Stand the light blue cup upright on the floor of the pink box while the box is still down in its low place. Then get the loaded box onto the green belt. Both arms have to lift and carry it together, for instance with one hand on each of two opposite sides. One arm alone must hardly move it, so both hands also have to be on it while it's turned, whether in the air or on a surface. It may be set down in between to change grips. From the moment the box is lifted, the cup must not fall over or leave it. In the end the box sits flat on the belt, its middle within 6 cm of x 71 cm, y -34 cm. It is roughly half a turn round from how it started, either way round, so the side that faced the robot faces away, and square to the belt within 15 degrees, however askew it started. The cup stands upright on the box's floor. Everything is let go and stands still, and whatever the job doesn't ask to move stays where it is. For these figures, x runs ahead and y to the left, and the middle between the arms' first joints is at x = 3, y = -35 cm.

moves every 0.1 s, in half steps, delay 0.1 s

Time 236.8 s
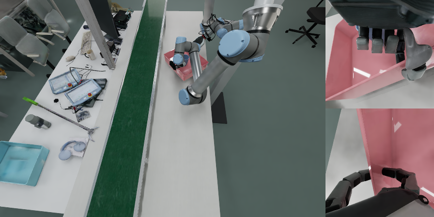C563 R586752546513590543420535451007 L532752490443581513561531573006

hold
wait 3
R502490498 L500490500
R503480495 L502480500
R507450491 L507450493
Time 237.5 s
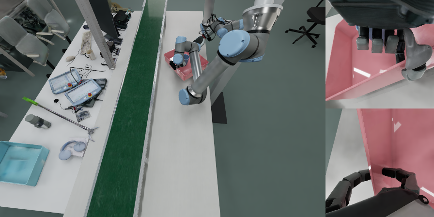C563 R587751546513590542420534451007 L532751490443581513561531573006

R512422486 L512422488
R513386480500494500499 L524384472500494500500
R512356476500490500499 L533356458500490500500
R496340476500476500499 L546338435500476500500
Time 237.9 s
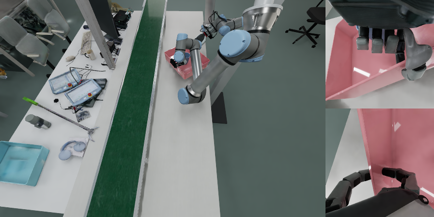C563 R588741544512590542420534450007 L534741488443581512560531574006

R478330479500464500499 L557330417500464500500
R441332486500448500499 L557332405502450500500
R410336493500438500499 L556336397502438502500
R374354497498432500499 L539352406502434502500
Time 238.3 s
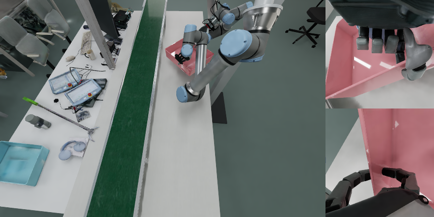C563 R585720541506589544430536438007 L540720478442581502547531583006

R345366498498430500499 L522368415502432500500
R323386497496430503499 L498390429502434500500
R307398496497432505499 L478406443500436500500
R295412498497436505499 L459424460500440500500
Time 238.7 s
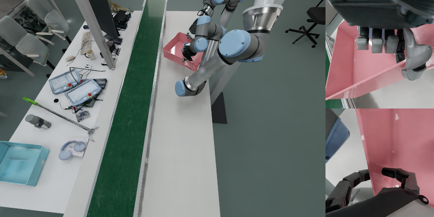C563 R566706542495589544450536422007 L542705468443581486522531593006

R287424501497438505499 L445436473500444500500
R280438505498444502499 L429448488500448500500
R274448508498446502499 L419456499502452500500
R271456512498452502499 L400464511502458500500
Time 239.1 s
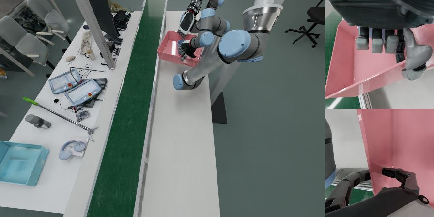C563 R542698542484589542469536412007 L535697464448581473499532595006

R273464516498458502499 L387470517502462502500
R274472520498468502499 L364478525502470502500
R277480523498474500499 L345484530502478502500
R277490527498484500499 L323492532502486500500
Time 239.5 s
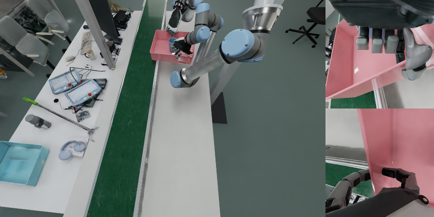C563 R515694543477590538483535408007 L521694465453581465484532594006

R280496529498490500499 L307498535502492500500
R280504529498494500499 L295508533
R282512531 L286516532
R286524530 L288528532
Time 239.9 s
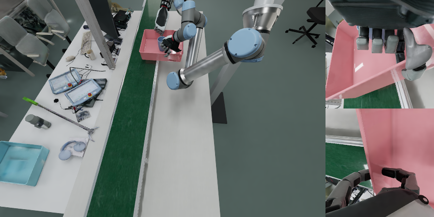C563 R489695547476590537487535407007 L498694469454581463481531593006

R292536531 L290538531
R314548527 L312550528
R334556526 L332558526
R370562522 L368564520
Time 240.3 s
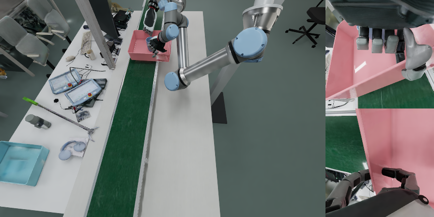C563 R465700550476590537487535407007 L474699473455581464481531593006

R399566517 L397568517
R431562512 L429562512
R455556508 L453558508
R474544504 L472548505
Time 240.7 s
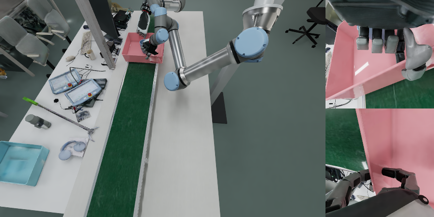C563 R453707552476590537487534407007 L462706475454581464481531593006

R486536502 L484540501
R494526501 L492528501
R498520502 L496520503
R500514500 L498514502
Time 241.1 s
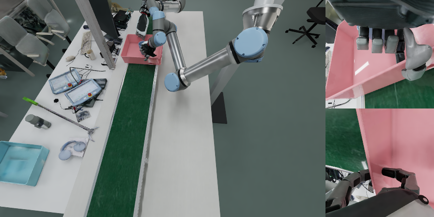C563 R451711552476590537487534407007 L460710475454581464481531593006

R500510500 L500510502
R500506500500498500540 L500508502500500500540
R500506502500498500540 L500506502500502500540
R502506502500498500536 L502506500500500500537
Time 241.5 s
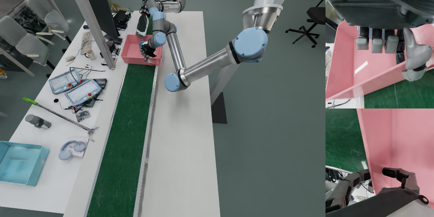C563 R451711552475590536487534407030 L460711475454581464481530593030

R501504504500500500516 L502504498498500500517
R501504504500500500510 L502504498498500500511
R500502502500500500506 L500502498498500500506
R500500502500500500505 L500500498500500500505
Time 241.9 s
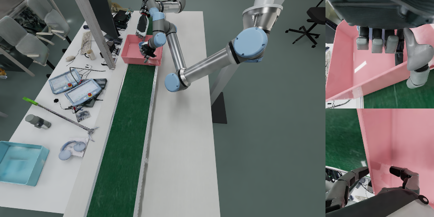C563 R451712552475590536488534407041 L460712475454581464481531593041

R500498500500500500505 L500500498500500500505
L500498500500500500505
L500498500500500500505
L500498500500500500505
hold
R500484500 L500484500
R500468500 L500470500
R500428498 L498428500
R498392500 L498392500
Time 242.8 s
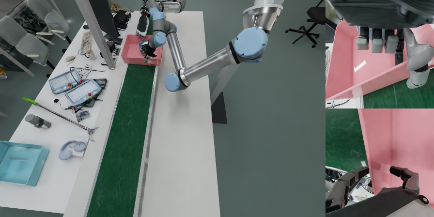C563 R452710552475590536488534407041 L461710475454581464481531593042

R505376519 L503376481
R515370538 L510370462
R518394548 L512394451
R519418552 L514420449
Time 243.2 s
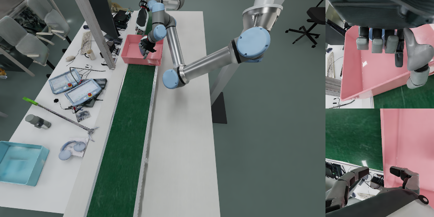C563 R453696554475590536488534407042 L461695472454581464481531593042

R515448538 L510450462
R509470527 L506470475
R505486519 L504486485
R502494512 L501494492
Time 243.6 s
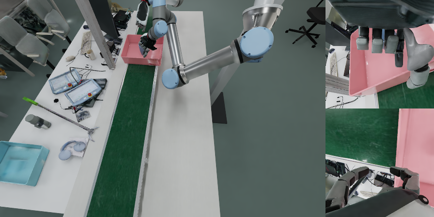C563 R454690558475590536488534407042 L462689468454581464481531593042

R499496508 L499498494
R499498506
hold
hold
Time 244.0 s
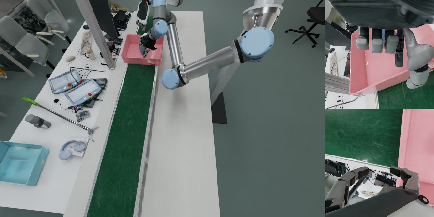C563 R454689559475590536488534407042 L462689467454581464481531593042

hold
hold
hold
hold
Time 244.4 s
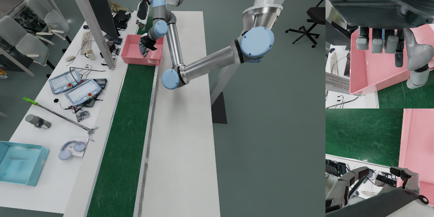C563 R454689560475590536488534407042 L462689467454581464481531593042

hold
hold
hold
hold
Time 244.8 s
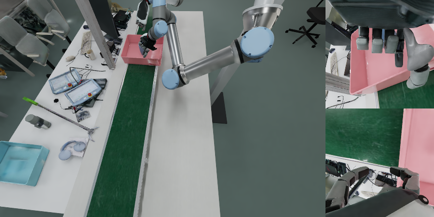C563 R454689560475590536488534407042 L462689467454581464481531593042

hold
hold
hold
hold
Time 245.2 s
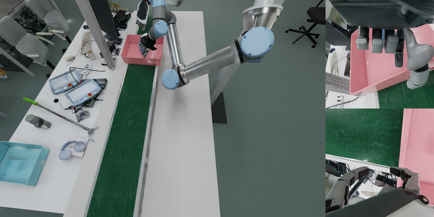C563 R454689560475590536488534407042 L462689467454581464481531593042

done
